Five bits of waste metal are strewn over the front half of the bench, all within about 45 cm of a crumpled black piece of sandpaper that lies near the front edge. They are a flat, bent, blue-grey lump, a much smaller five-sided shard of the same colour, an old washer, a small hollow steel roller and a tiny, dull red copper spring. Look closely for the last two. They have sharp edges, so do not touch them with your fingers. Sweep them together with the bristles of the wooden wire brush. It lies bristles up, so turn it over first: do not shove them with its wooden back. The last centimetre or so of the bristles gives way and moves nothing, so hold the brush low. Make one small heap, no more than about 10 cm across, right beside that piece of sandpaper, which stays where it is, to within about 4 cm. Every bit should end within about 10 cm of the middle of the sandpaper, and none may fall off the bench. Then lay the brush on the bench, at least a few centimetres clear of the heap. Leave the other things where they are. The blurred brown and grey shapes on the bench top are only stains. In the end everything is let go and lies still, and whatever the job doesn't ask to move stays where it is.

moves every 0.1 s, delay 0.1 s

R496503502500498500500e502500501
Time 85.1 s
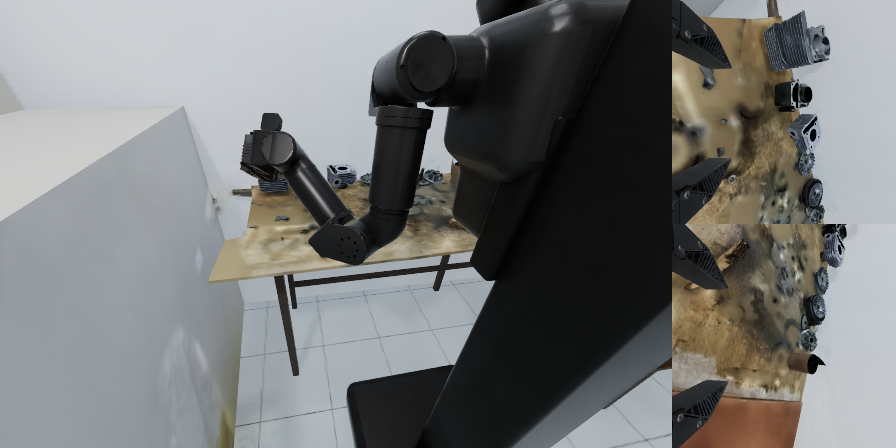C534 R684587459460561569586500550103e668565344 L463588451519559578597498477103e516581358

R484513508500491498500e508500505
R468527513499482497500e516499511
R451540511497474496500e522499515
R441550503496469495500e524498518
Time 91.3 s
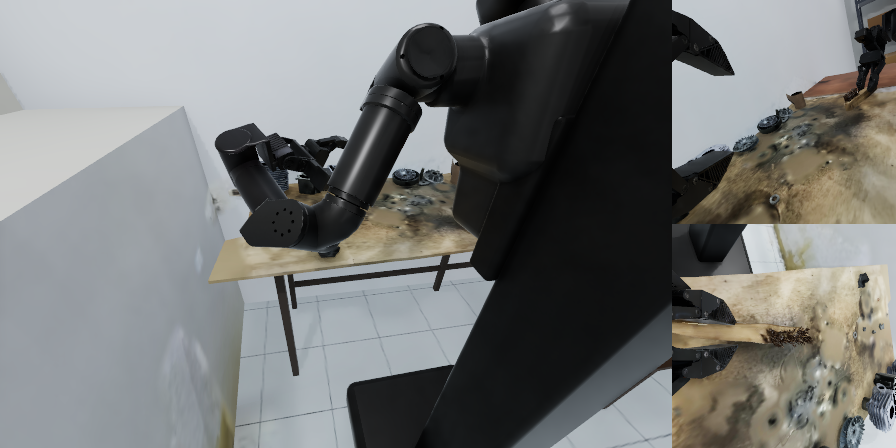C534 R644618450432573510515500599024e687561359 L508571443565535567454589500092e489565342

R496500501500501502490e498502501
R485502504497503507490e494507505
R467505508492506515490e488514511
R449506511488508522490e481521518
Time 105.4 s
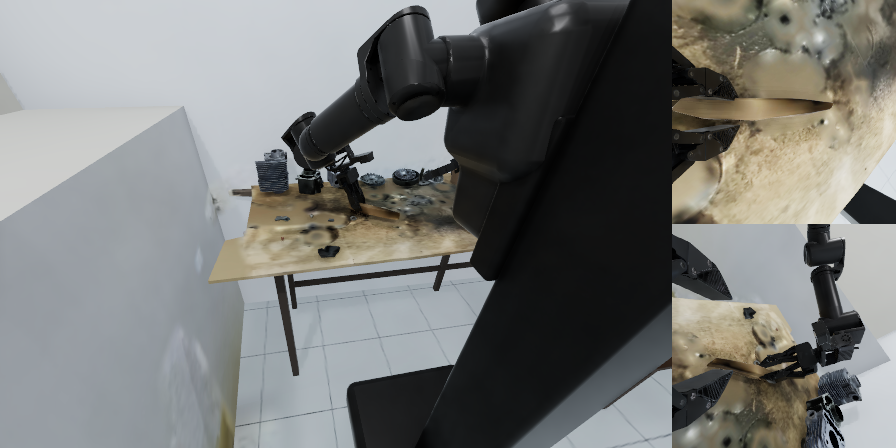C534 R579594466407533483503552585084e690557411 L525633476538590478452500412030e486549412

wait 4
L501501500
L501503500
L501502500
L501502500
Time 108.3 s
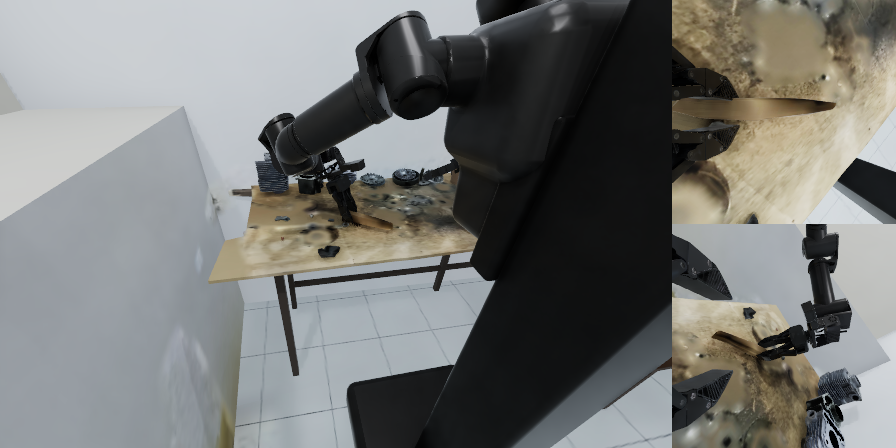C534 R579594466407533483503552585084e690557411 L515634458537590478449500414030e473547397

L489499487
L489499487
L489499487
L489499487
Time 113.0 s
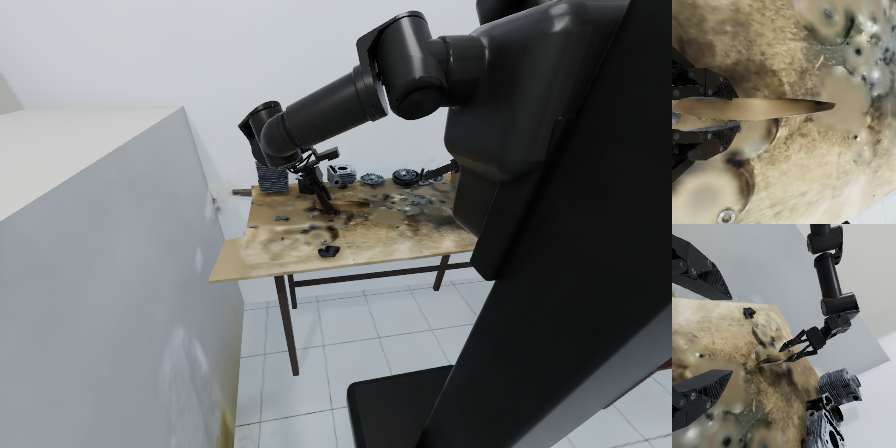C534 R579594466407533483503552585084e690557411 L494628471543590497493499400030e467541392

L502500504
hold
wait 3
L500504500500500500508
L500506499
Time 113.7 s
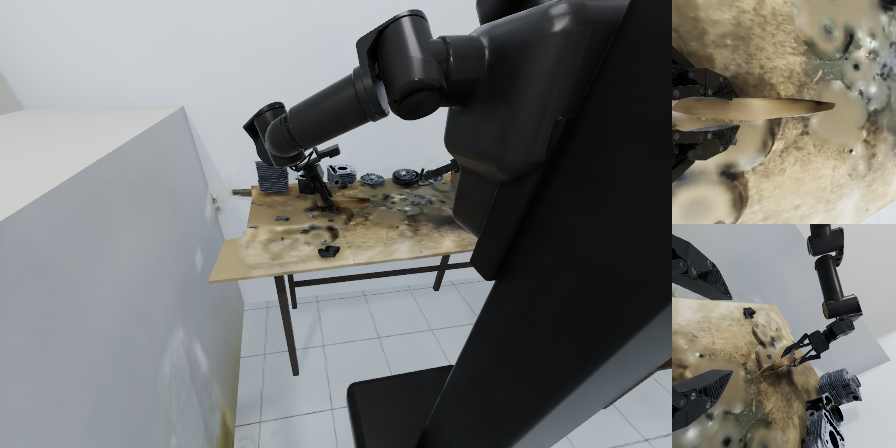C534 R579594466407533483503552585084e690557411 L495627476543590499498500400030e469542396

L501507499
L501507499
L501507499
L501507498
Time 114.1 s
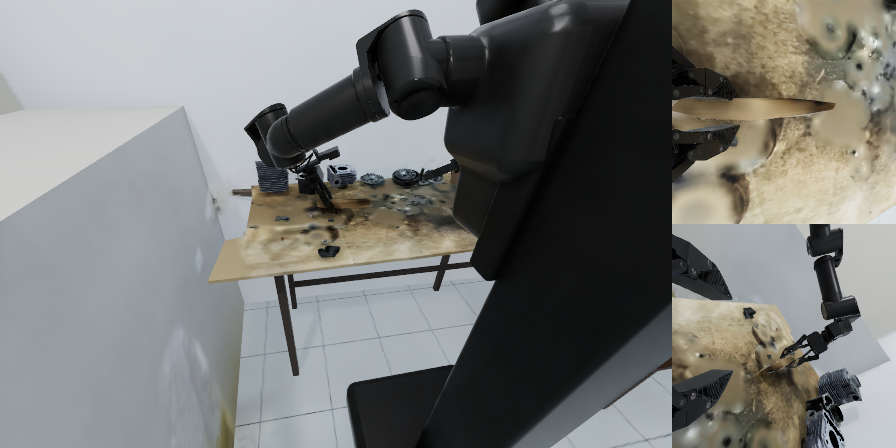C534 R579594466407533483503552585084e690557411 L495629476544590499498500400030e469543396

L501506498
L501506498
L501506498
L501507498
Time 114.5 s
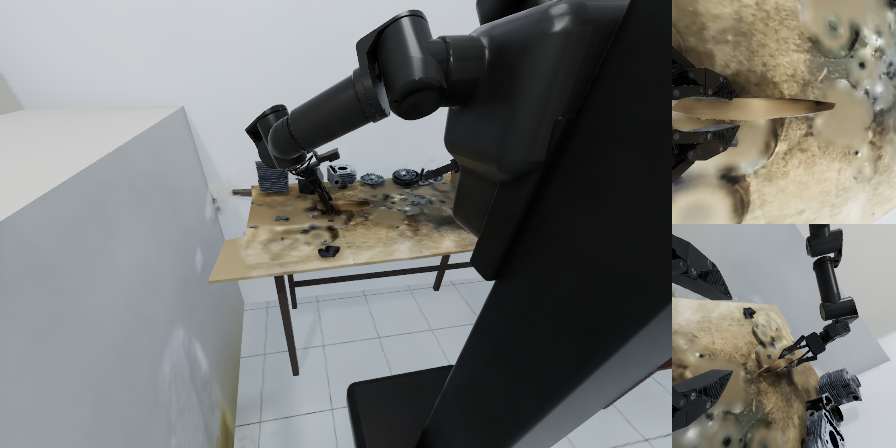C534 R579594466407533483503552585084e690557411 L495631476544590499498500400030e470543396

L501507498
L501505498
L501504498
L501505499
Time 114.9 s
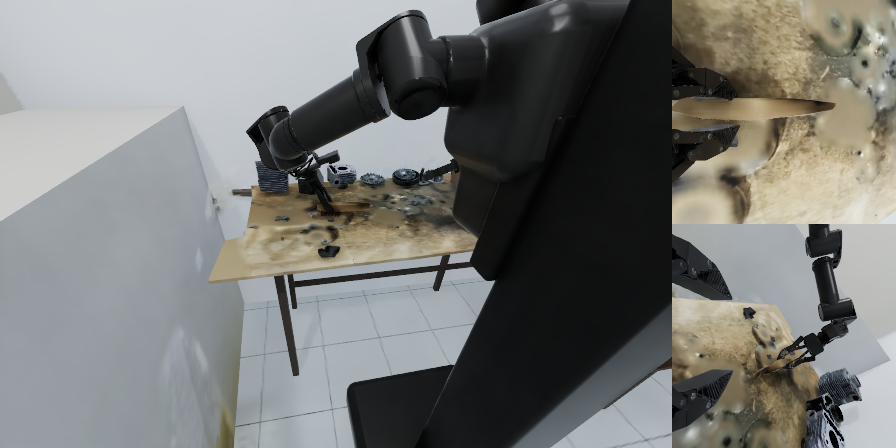C534 R579594466407533483503552585084e690557411 L495633475544590499498500400030e470544396

L501506498
L502505498
L501504498
L501503499
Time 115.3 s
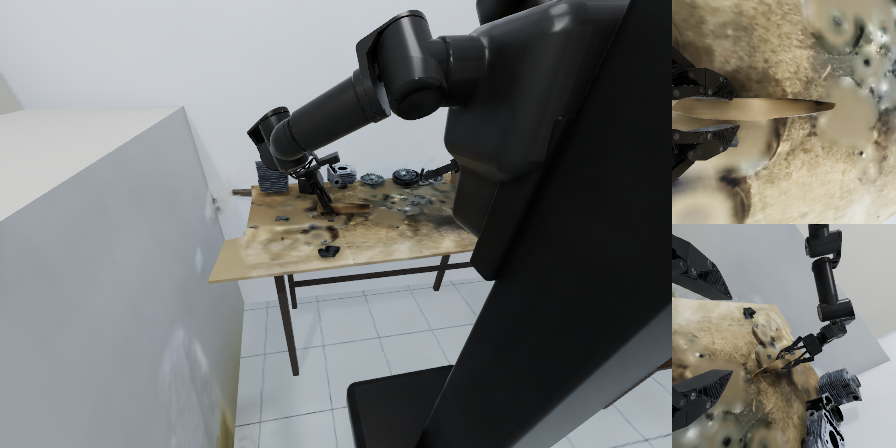C534 R579594466407533483503552585084e690557411 L495634475544590499498500400030e471544397

L501502499
L501502499
L501502499
L501502499
L501502499
L501502499
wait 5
L501500499500500500490
L501498499
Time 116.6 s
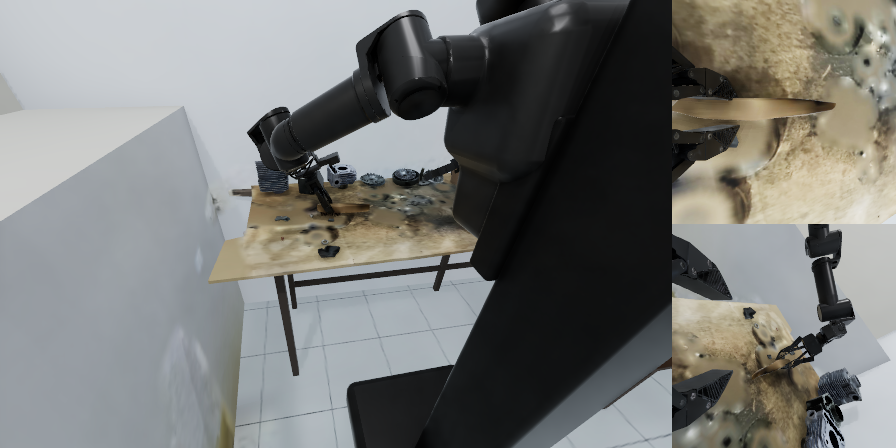C534 R579594466407533483503552585084e690557411 L495634475544590499498500400030e471544396

L500499492
L498499486
L496499484499499500490
L496499487
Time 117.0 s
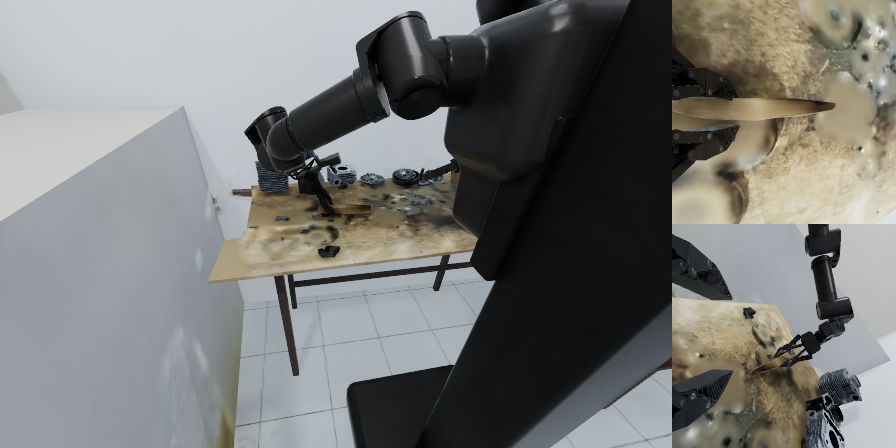C534 R579594466407533483503552585084e690557411 L496634472544590499498500400030e469544394

L496499487
L496499485500499500490
L496499484
L496499486
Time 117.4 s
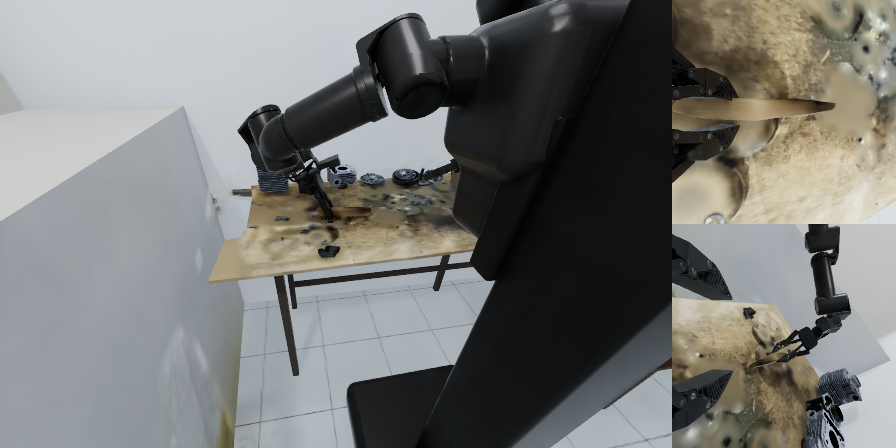C534 R579594466407533483503552585084e690557411 L495634467544590499499500400030e466542389

L497499486500498500490
L497499485
L496499483
L496499486
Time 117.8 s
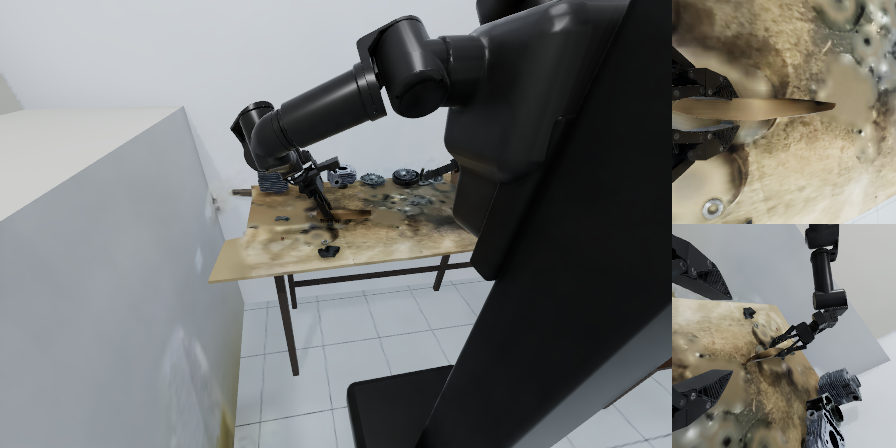C534 R579594466407533483503552585084e690557411 L495634461544590500500500400030e463540384

L496499486500499501490
L497499485
L497499483499499500490
L497499486
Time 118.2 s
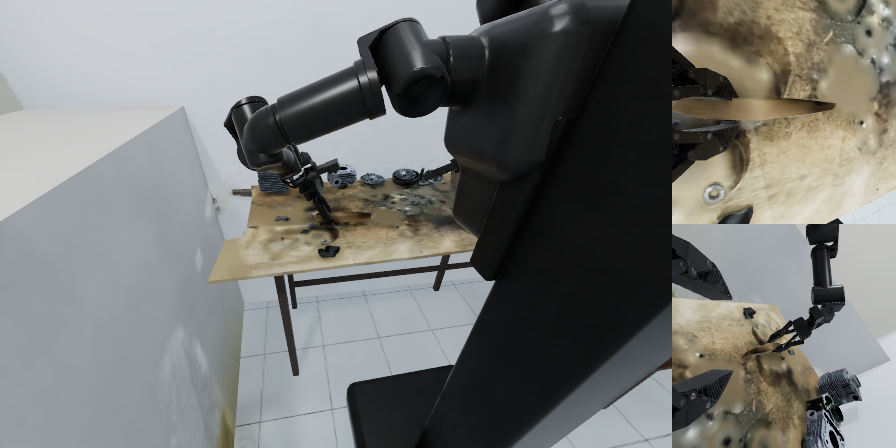C534 R579594466407533483503552585084e690557411 L494634457543590501501500400030e461537380

L497499486
L498499485500498500490
L497499483
L497499485
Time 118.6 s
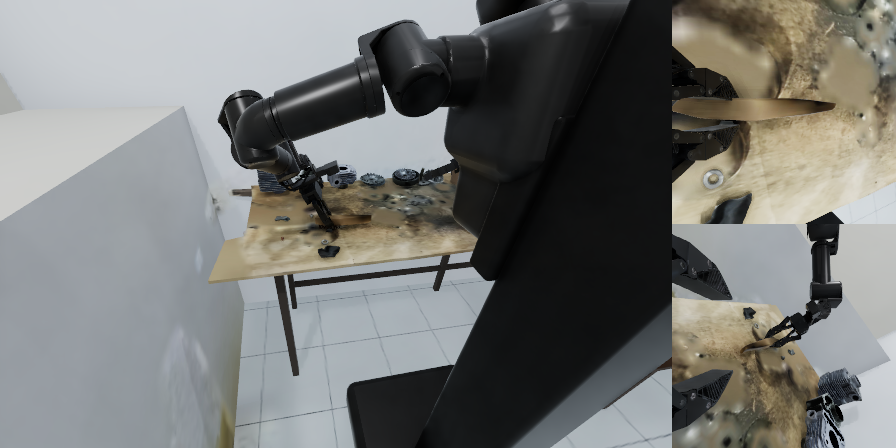C534 R579594466407533483503552585084e690557411 L494634452544590501503500400030e460534376

L498499486
L499499485500499500490
L498499483
L497499485499499500490
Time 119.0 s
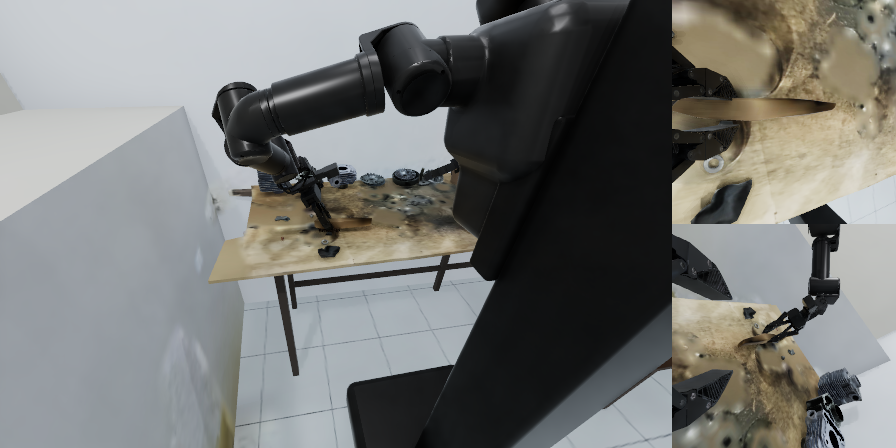C534 R579594466407533483503552585084e690557411 L494634446544590502504500400030e458530372

L498499486499498500490
L499499485
L498499483
L498499486499499501490
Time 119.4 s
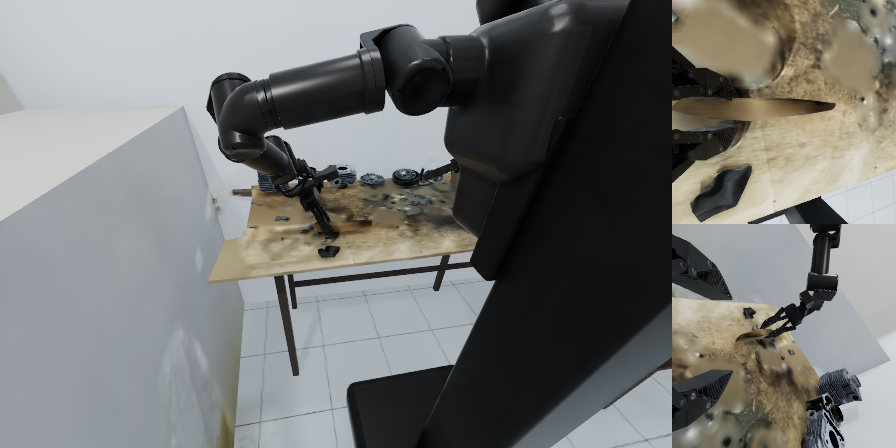C534 R579594466407533483503552585084e690557411 L494634440544590503506500400030e456526369

L499499486
L499499486500499500490
L498499485
L498499486499499500490
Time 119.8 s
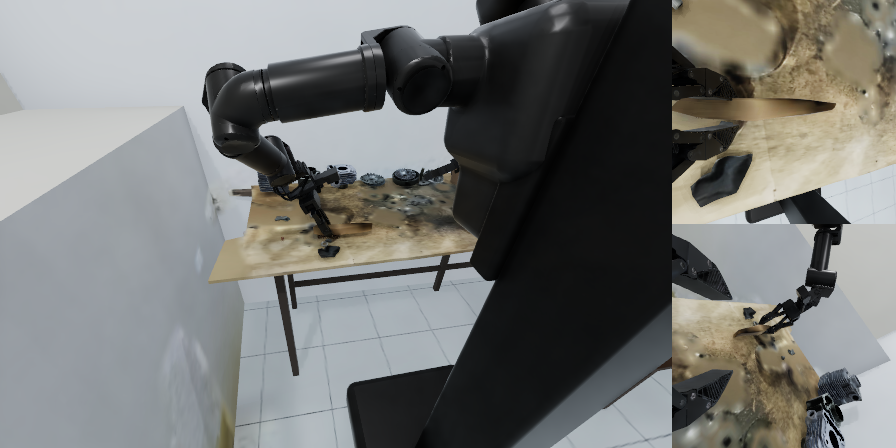C534 R579594466407533483503552585084e690557411 L494634436543590504508500400030e456523367

L499499490
L499496496
L499494500
L499489503
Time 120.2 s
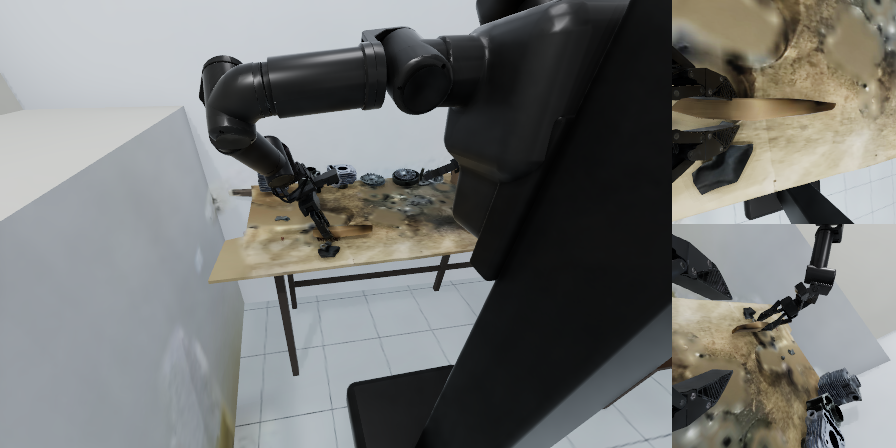C534 R579594466407533483503552585084e690557411 L494634432543590503509499400030e455521365

L499484505
L498481506
L497482506
L498483506
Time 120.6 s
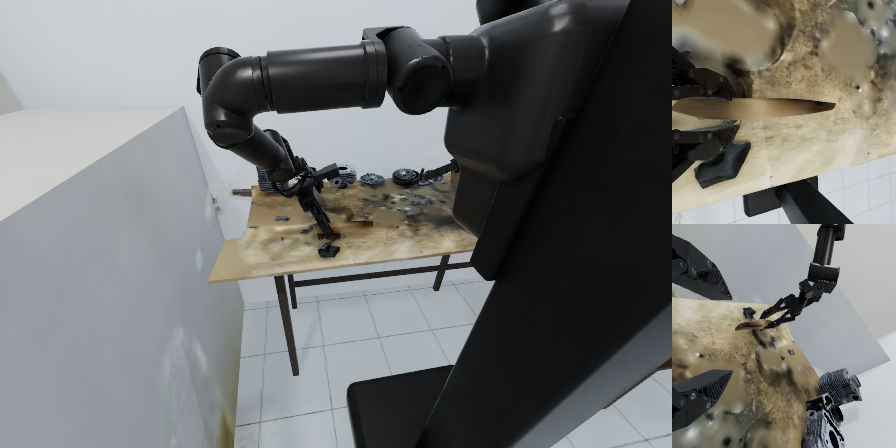C534 R579594466407533483503552585084e690557411 L494629433544590503509499400030e455518365

L498488505
L498493504
L499496502
L499497502
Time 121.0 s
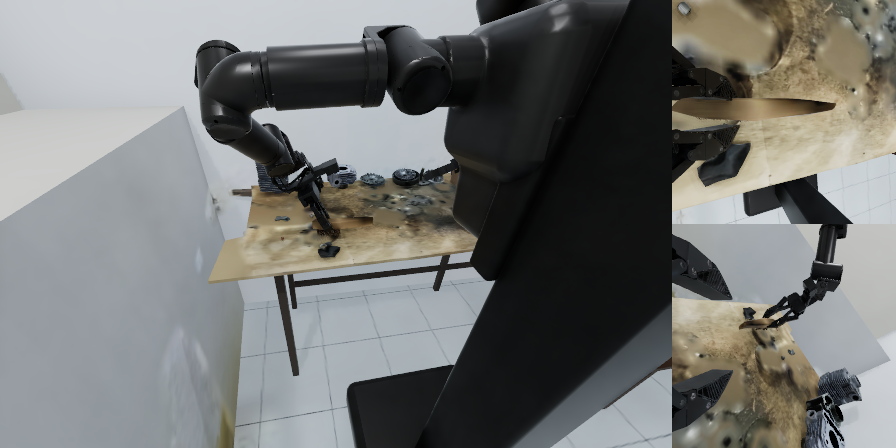C534 R579594466407533483503552585084e690557411 L494626434543590503509499400030e454516364

L499497502
L498497502
L499498502
hold
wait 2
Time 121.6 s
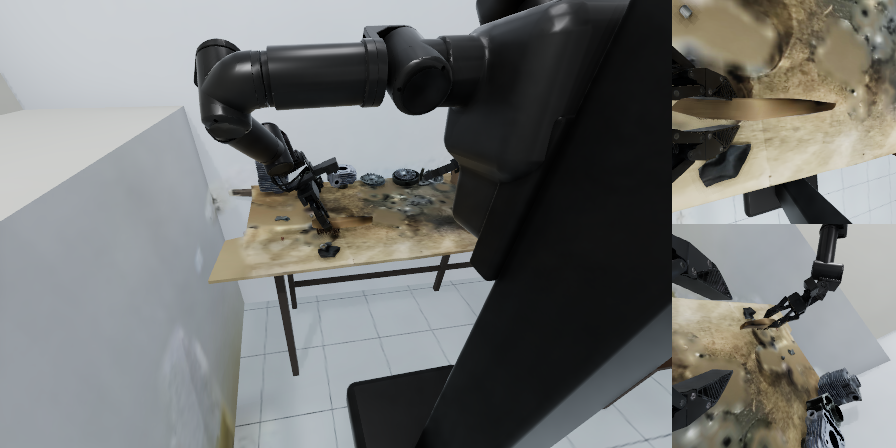C534 R579594466407533483503552585084e690557411 L493626434543590503509499400030e454516364

L497500505501499500490e500502501
L488503517501497501490e501508505
L478506532501494502490e502518511
L471507547502491503490e504525517
L468505556503489503490e507529522
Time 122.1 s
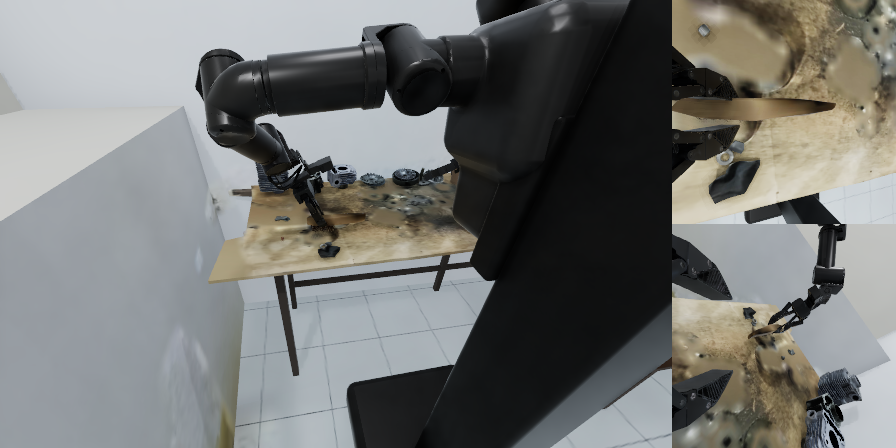C534 R579594466407533483503552585084e690557411 L486627442541591506515500401030e455520367

L468502561503487501490e509530527
L471501560502486499490e512529532
L477499556501487498490e514526534
L484497551500488498490e515522534
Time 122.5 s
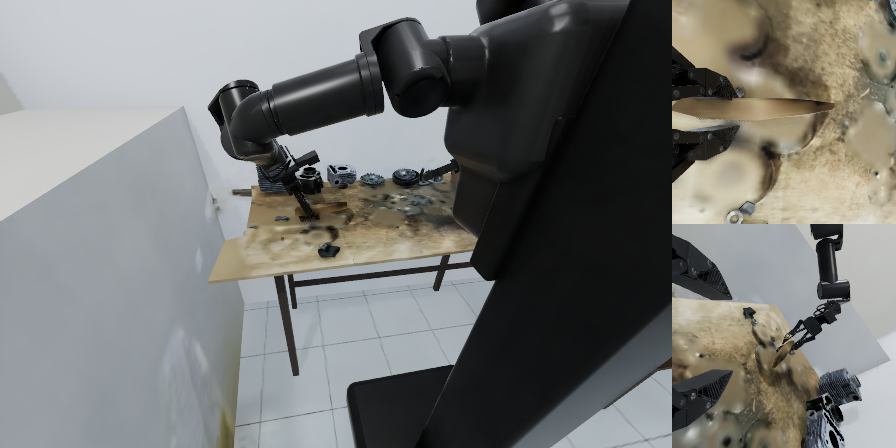C534 R579594466407533483503552585084e690557411 L473629464538591515533502405030e459531377

L490496543500490497490e514517531
L496496532500492497490e512511525
L498498520500495498490e508506515
L500499509e504503507
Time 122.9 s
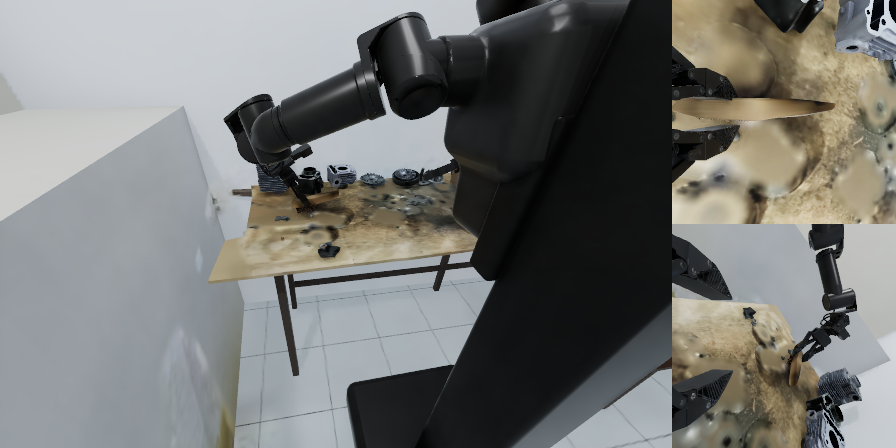C534 R579594466407533483503552585084e690557411 L469628478539590519545500411030e463537388

L500500503
hold
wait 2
L501506499
L502512498
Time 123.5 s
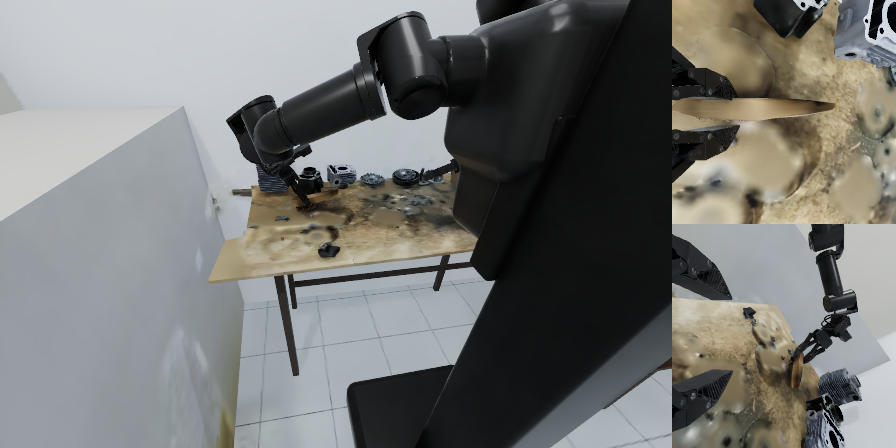C534 R579594466407533483503552585084e690557411 L469628480539590520546500411030e464538389

L502516497
L502513497
L501509497
L503505492
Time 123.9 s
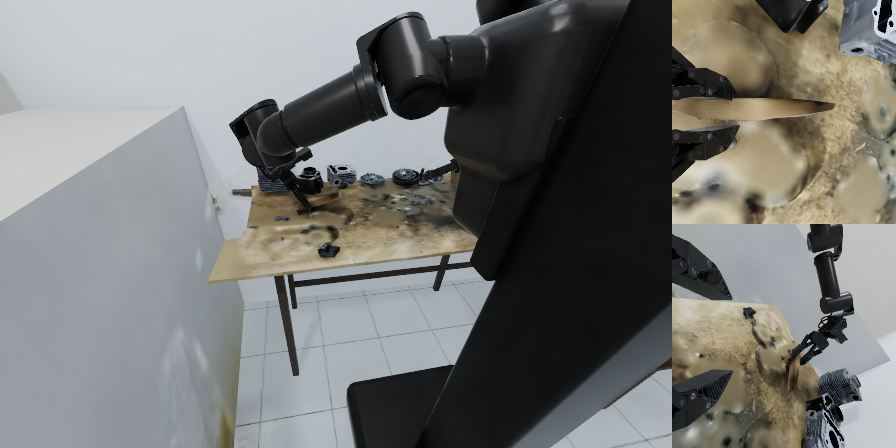C534 R579594466407533483503552585084e690557411 L469631480539590520546500411030e465540390

L505504487
L505503483
L503502484499501500490
L503501484
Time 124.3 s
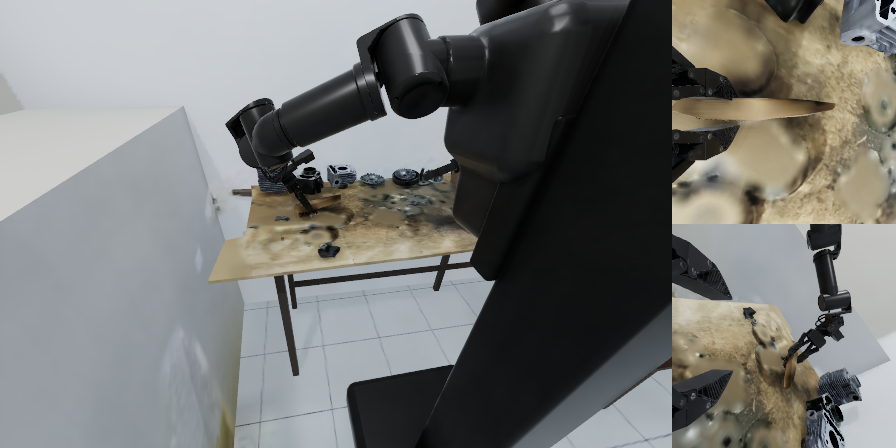C534 R579594466407533483503552585084e690557411 L471633476539590520545500411030e464539386

L504501485
L504501484
L503501486
L503501486
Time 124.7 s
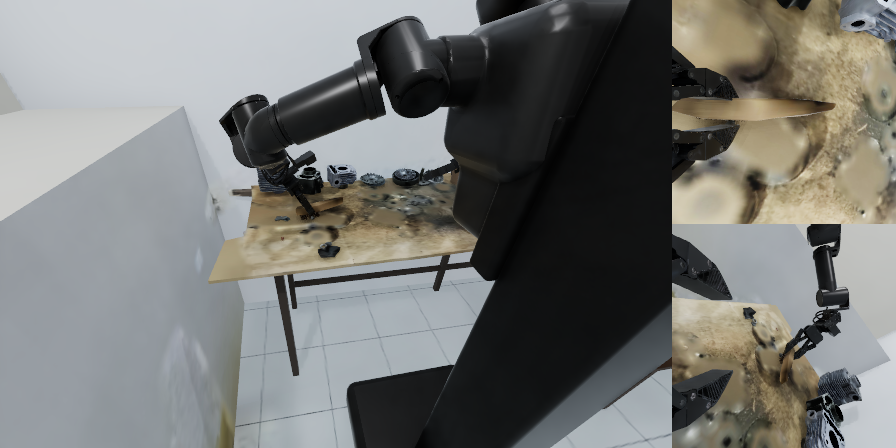C534 R579594466407533483503552585084e690557411 L473632470540590519544499410030e461536381

L504501485500501501490
L504502483
L503502486
L503502485
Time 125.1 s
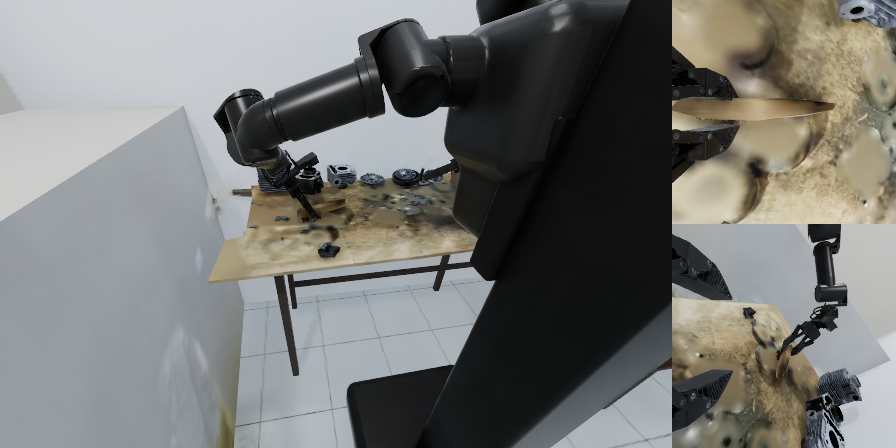C534 R579594466407533483503552585084e690557411 L475632466539590520544501410030e460534378

L504502484
L504502482
L503503484
L503503484499501500490
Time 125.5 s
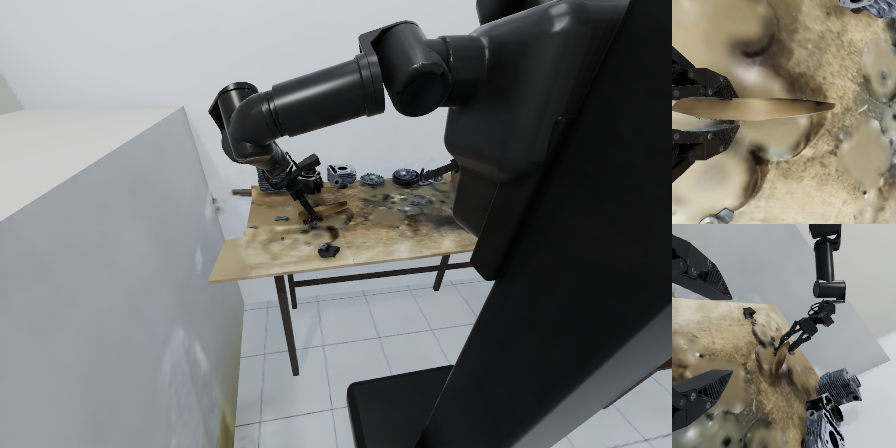C534 R579594466407533483503552585084e690557411 L477632461539590520544501410030e458531374

L504502483
L505502482
L503502485
L503503485
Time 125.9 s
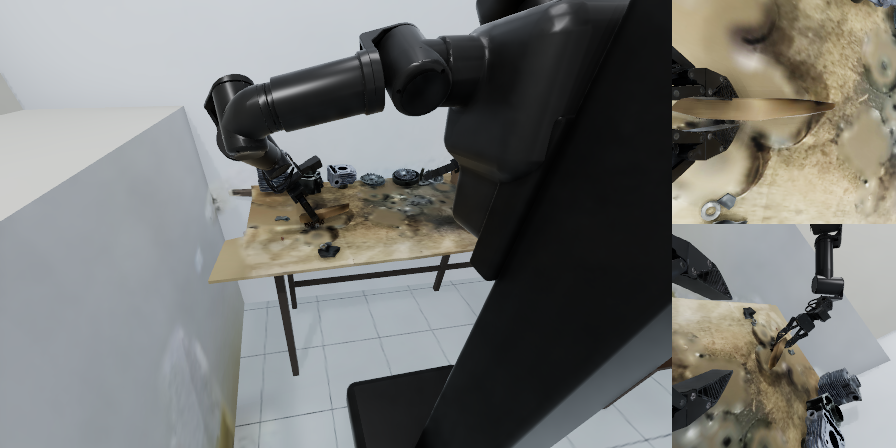C534 R579594466407533483503552585084e690557411 L479632456540590519543501410030e457527371

L504502484
L506502482499501500490
L504502484
L504502484
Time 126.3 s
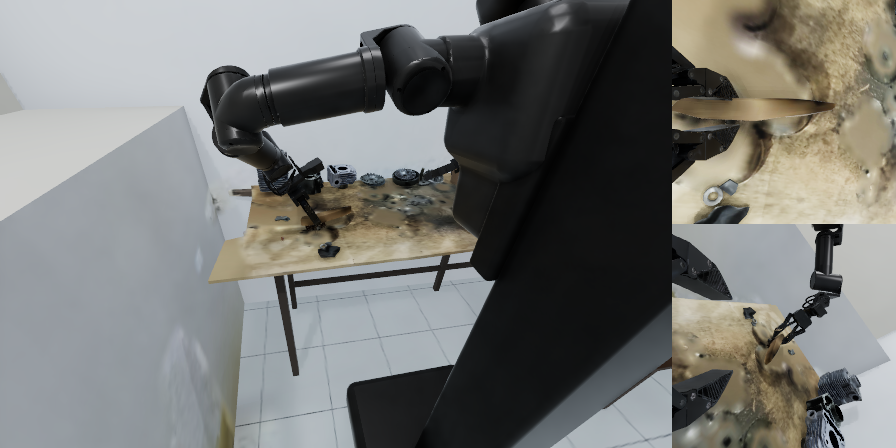C534 R579594466407533483503552585084e690557411 L481632451540590519542500409030e456524368

L504502483
L505502482
L504502485499501500490
L504502485
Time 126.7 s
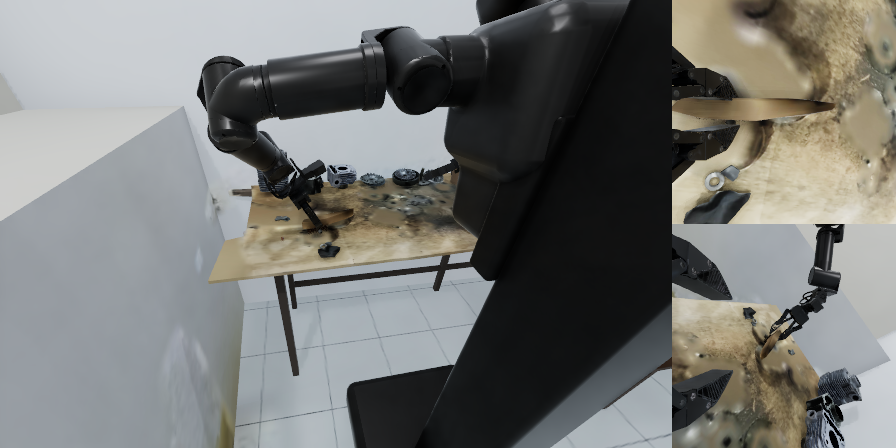C534 R579594466407533483503552585084e690557411 L483632446540590519542500409030e455521366

L504502484
L505502481
L504502484
L503502485
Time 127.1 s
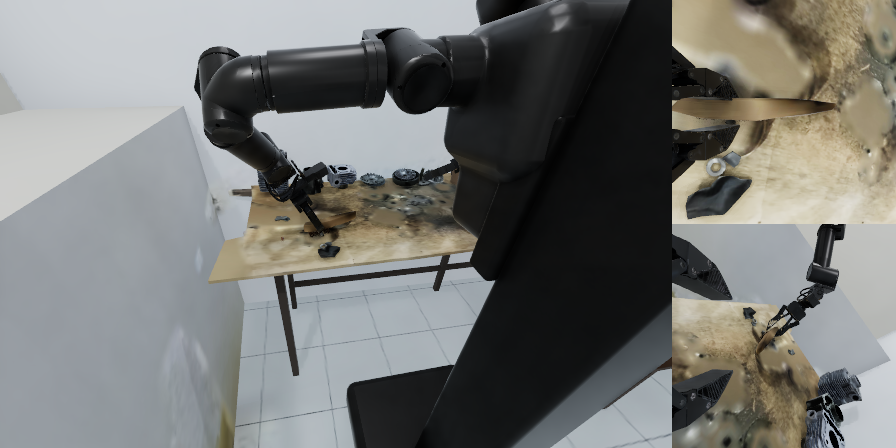C534 R579594466407533483503552585084e690557411 L485632441540590519542501409030e455517364

L504501485
L504501484499501500490
L503501485
L502502489
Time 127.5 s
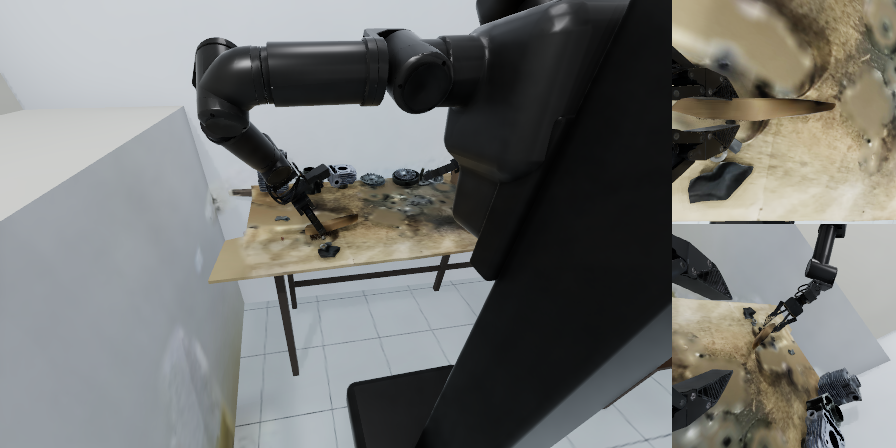C534 R579594466407533483503552585084e690557411 L486632437540590518541500409030e454514363

L500499494
L500496498
L499491500
L498487502
